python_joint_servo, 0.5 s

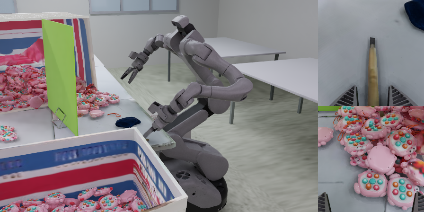R joints -107 -15 84 -162 44 -73 46, 258 -415 158, 67 12 -73, 17 -98 0, 119. L joints 102 40 -39 -142 -19 46 -51, 337 271 22, 46 -47 -75, -71 -71 0, 44. Base. Camera 797 1737 760, -33 -88 -34, -94 35 0
right.servo_j([-1.875, -0.255, 1.461, -2.821, 0.774, -1.272, 0.803])
right.gripper.move(0.119)
left.servo_j([1.776, 0.705, -0.680, -2.475, -0.325, 0.810, -0.882])
left.gripper.move(0.044)
base.move(0.000, 0.000, 0.000)

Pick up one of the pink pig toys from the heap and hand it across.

right.servo_j([-1.806, -0.396, 1.401, -2.741, 0.898, -1.361, 0.640])
right.gripper.move(0.120)
left.servo_j([1.787, 0.705, -0.750, -2.496, -0.345, 0.831, -0.917])
left.gripper.move(0.045)
base.move(0.000, 0.000, -0.002)
